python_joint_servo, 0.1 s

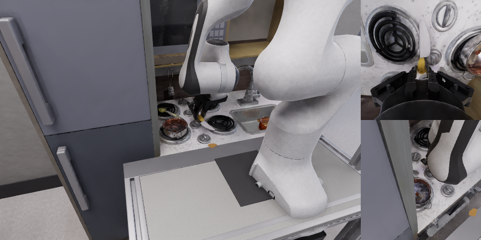R joints 4 21 11 -161 18 195 121, 397 76 95, 23 4 -97, -17 99 0, 25. Camera -308 359 588, 79 -22 -57, -27 -96 0
arm.servo_j([0.064, 0.368, 0.195, -2.802, 0.320, 3.410, 2.106])
arm.gripper.move(0.025)

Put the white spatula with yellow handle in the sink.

arm.servo_j([0.089, 0.249, 0.183, -2.845, 0.342, 3.332, 2.107])
arm.gripper.move(0.000)
